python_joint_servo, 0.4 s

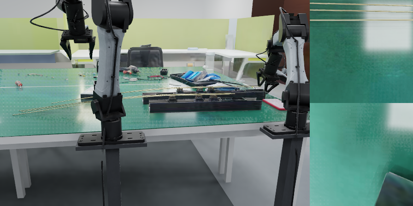R joints -22 130 105 -49 -11 70, 480 -468 55, 33 7 -94, -94 2 -33, 74. L joints 30 78 87 -82 10 29, 246 419 253, 33 -1 -94, 0 -100 1, 72. Camera -760 284 344, 95 -14 -27, -14 -99 0
right.servo_j([-0.382, 2.264, 1.837, -0.855, -0.186, 1.226])
right.gripper.move(0.074)
left.servo_j([0.526, 1.364, 1.511, -1.428, 0.176, 0.502])
left.gripper.move(0.072)

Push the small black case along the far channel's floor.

right.servo_j([-0.359, 2.263, 1.834, -0.874, -0.171, 1.245])
right.gripper.move(0.075)
